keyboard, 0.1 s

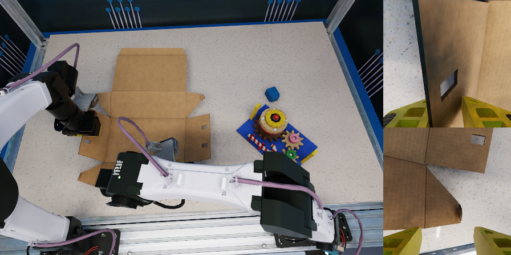R -25 603 141, 36 87 33, 89 -43 16, 45. L -311 642 283, 4 100 0, 100 -4 -2, 20. Camera 696, -1 91 42, 100 1 0

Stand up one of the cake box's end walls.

L> d3 r1 s2 j3 x1
